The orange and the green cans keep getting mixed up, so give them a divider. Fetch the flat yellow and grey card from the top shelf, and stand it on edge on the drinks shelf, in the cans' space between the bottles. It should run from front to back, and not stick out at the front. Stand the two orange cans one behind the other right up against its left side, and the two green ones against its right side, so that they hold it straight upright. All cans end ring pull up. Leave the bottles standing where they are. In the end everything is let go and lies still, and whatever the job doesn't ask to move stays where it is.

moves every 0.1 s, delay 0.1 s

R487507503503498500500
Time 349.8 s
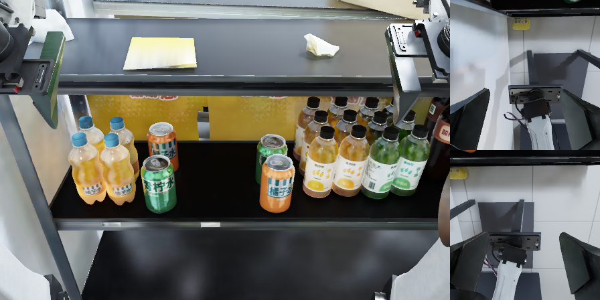C536 R568567360500589545600500499087 L431568359502590544600499497087

R475515507507497500500
R477512505507497500500
R476507507512500500500
R475507512515501500500
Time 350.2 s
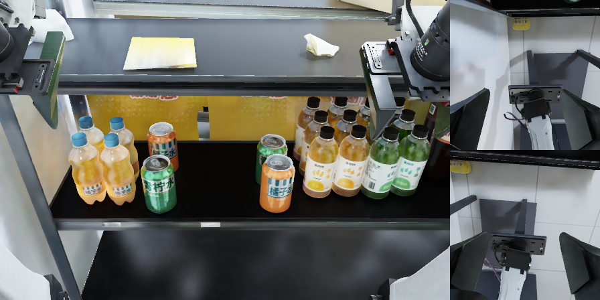C536 R561572361496589546600502506087 L431568359502590544600499497087

R466515514515499500500
R476508513513501500500
R478505516514503501500
R476506518516504502500
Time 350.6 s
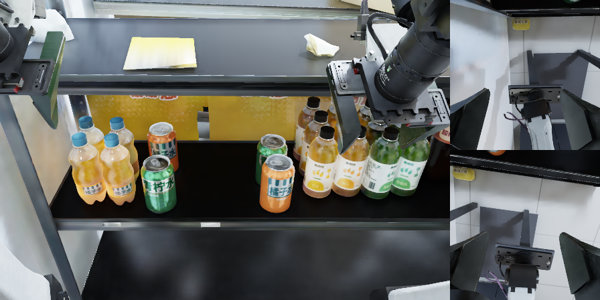C536 R551579362493585553599500513087 L431568359502590544600499497087

R467512517516501502500
R476505515514503502500
R477503518516504503500
R475504520517504504500
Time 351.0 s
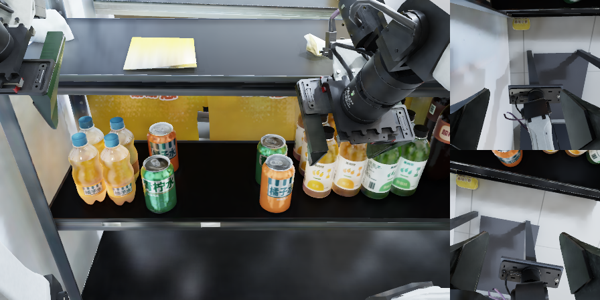C536 R541585364491580559599499517087 L431568359502590544600499497087

R467510518517501504500
R475503517515502504500
R475501519516503505500
R472501520518503506500
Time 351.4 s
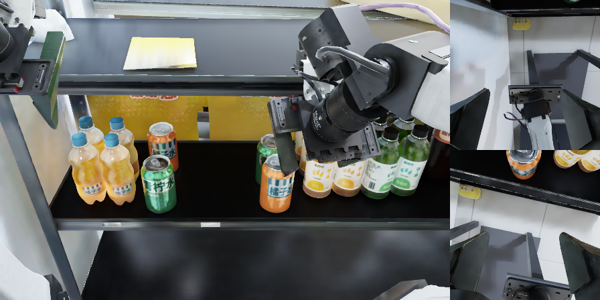C536 R532592367488575566598497521087 L431568359502590544600499497087

R465507519518501506500
R473501517515502506500
R472498519516502507500
R468500521517502507500
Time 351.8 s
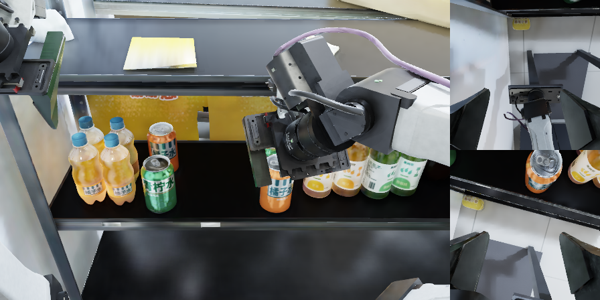C536 R523597369484567572597497525087 L431568359502590544600499497087

R462509519516500506500
R460511520516500507500
R459507521517500509500
R463501520517501510500
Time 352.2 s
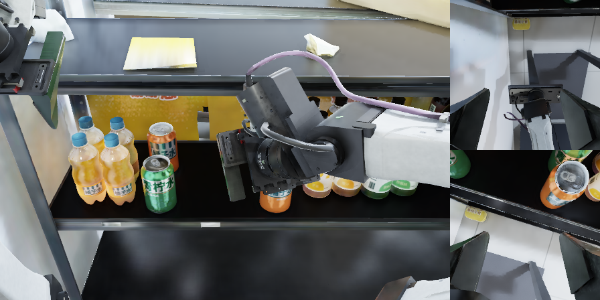C536 R512605372479560578595495529087 L431568359502590544600499497087

R462500520517500510500
R460500520517499510500
R467498518515500509500
R465499517515499509500
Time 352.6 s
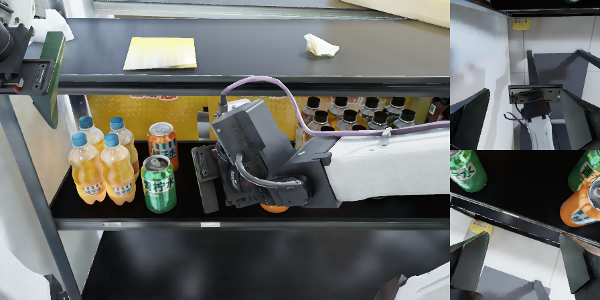C536 R501612376474551582595496532087 L431568359502590544600499497087

R463498517516498510500
R469496514514499508500
R468498513514498508500
R465496515516498509500
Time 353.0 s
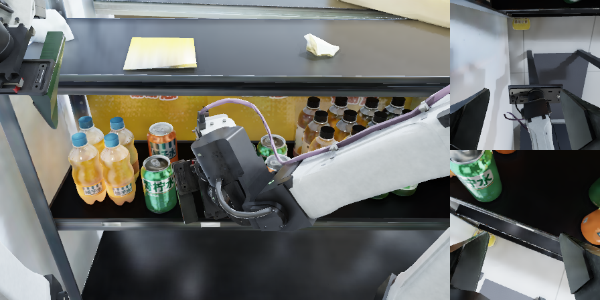C536 R492617379469543585593496536087 L431568359502590544600499497087

R470496512513498508500
R472498510512498508500
R474492510513499509500
R473495510512499508500
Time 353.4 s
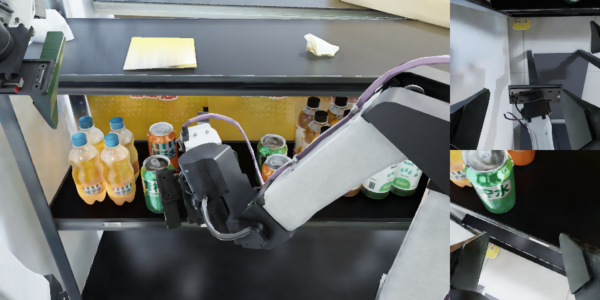C536 R484621382465534587592496539087 L431568359502590544600499497087

R477495508511499507500
R479490508510499508500
R481486508509500508500
R482487507508500507500
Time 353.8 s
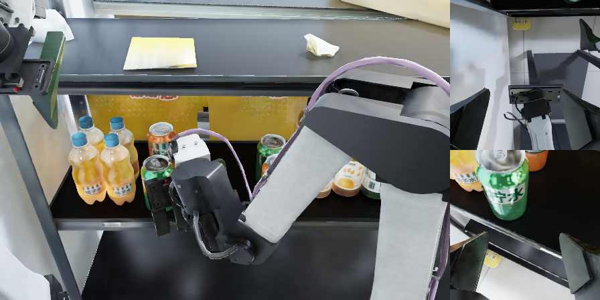C536 R479625383462529588591496541087 L431568359502590544600499497087

R483487506508500506500
R482487507507500506500
R482486507507500507500
R482486507507500507500
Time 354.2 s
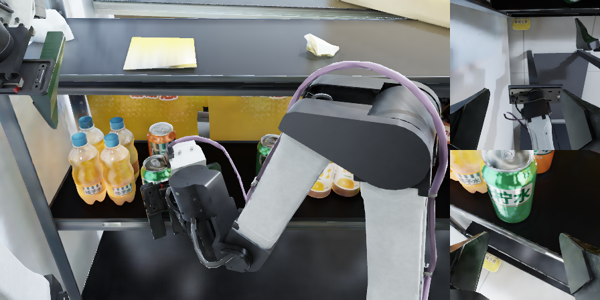C536 R476627384460526588591496542087 L431568359502590544600499497087

R485486506506500506500
R487485505506500506500
R488483504505501505500
R489485504505501505500
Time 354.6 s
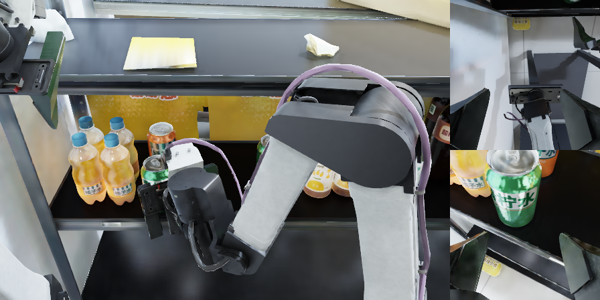C536 R475627384459523588590496542087 L431568359502590544600499497087

R490486503504501504500
R491488504504501504500
R493489503503501503500
R496493502
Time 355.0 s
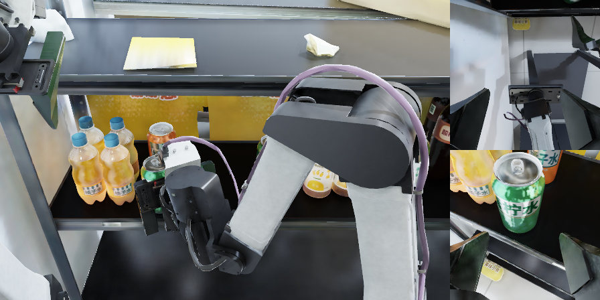C536 R473624385459520589591497542087 L431568359502590544600499497087

R499497501
hold
hold
hold
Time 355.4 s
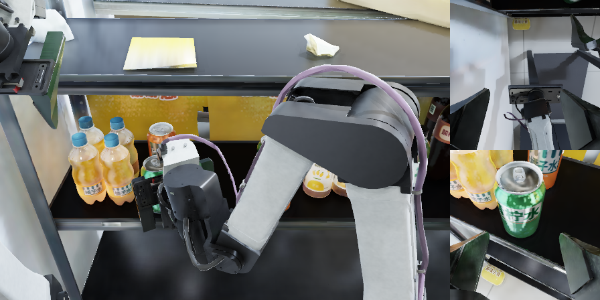C536 R472623386460518590591498541087 L431568359502590544600499497087

R494504507
R488509514
R486510519
R489509519
R493505518
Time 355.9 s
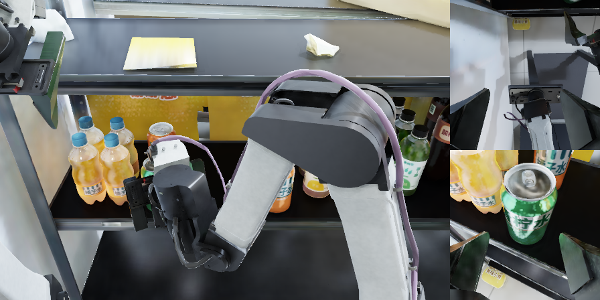C536 R468625388460518590591498541087 L431568359502590544600499497087

R496504515
R496504513
R496505511499497500500
R496505511499497500500
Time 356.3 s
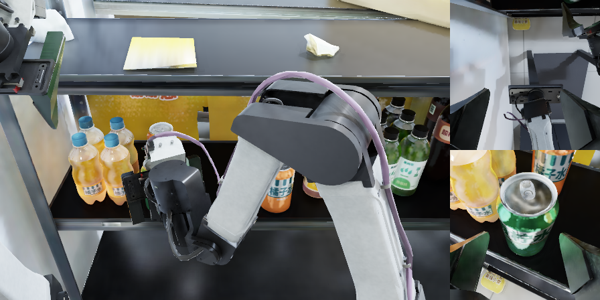C536 R466626393461517591592498540087 L431568359502590544600499497087

R497505511499497500500
R496504510499497500500
R496504510
R497504508
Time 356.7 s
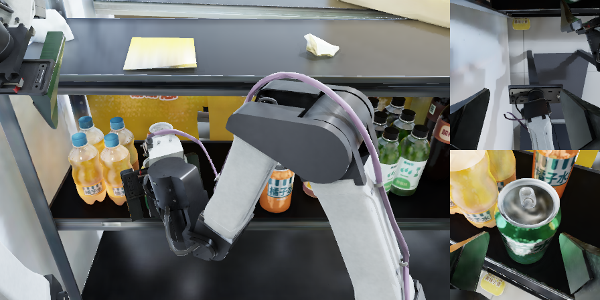C536 R465626395461517590592498540087 L431568359502590544600499497087

R499505506
R500505504
R500504503
R500503503
